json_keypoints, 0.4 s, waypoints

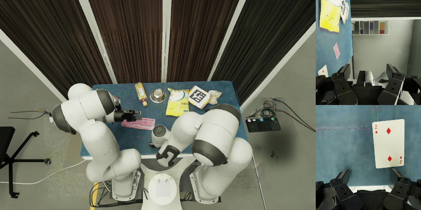R 175 39 19, 0 -1 -100, 4 -100 1, 76. L 332 173 188, 5 -100 0, 0 0 100, 68. Camera -133 39 1189, 48 2 -88, 3 -100 0
{"right": {"points": [174.9, 40.0, 139.1, 172.9, 86.7, 18.6, 177.2, -9.3, 19.7]}, "left": {"points": [326.3, 292.8, 188.4, 332.4, 172.8, 232.0, 332.5, 173.1, 144.0]}}

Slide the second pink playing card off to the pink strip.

{"right": {"points": [191.2, 24.0, 132.0, 187.6, 75.9, 11.7, 194.5, -28.9, 12.2]}, "left": {"points": [325.2, 292.7, 188.4, 332.1, 172.8, 232.1, 332.8, 173.1, 144.0]}}
